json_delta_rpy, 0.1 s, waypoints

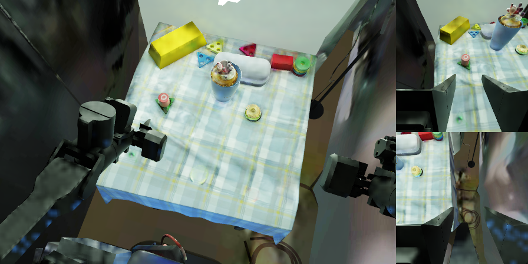R 331 -265 216, 42 -2 -91, -4 -100 0, 44. L 365 202 125, 76 -10 -64, -13 -99 0, 41. Camera 149 2 753, 33 9 -94, 26 -96 0

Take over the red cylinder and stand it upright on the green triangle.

{"done": true}
